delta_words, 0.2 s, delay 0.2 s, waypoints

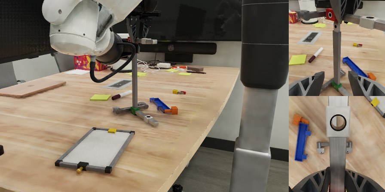R -26 34 781, -9 99 11, -87 -2 -48, 16. L -67 78 649, 22 34 91, 97 0 -24, 30. Camera 294, 0 27 96, 100 0 0

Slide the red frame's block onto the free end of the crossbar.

R right 9 up 6 away 3 tipnear 1 close 16 L right 0 tipaway 0 open 1
